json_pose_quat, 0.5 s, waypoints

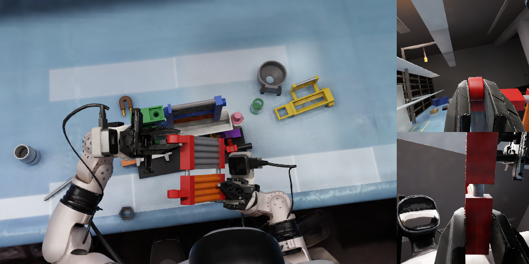R 183 -5 244, 14 51 85, 18 83 -53, 19. L 250 59 348, -17 -83 53, -98 8 -20, 14. Camera 86 37 952, 28 -3 -96, -10 -100 0
{"right": {"position": [0.183, -0.005, 0.244], "rotation": [0.955, -0.274, 0.044, -0.107], "gripper": 0.019}, "left": {"position": [0.250, 0.059, 0.348], "rotation": [0.610, 0.259, -0.407, 0.628], "gripper": 0.014}}

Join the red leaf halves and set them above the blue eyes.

{"right": {"position": [0.182, -0.005, 0.244], "rotation": [0.955, -0.275, 0.043, -0.105], "gripper": 0.000}, "left": {"position": [0.237, 0.059, 0.346], "rotation": [0.611, 0.255, -0.412, 0.626], "gripper": 0.000}}
